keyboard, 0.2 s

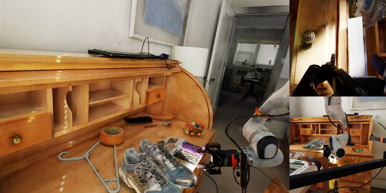R 290 445 661, -98 18 5, -18 -98 12, 69. Camera 456, 3 26 97, 99 -10 0

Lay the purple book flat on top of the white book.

-
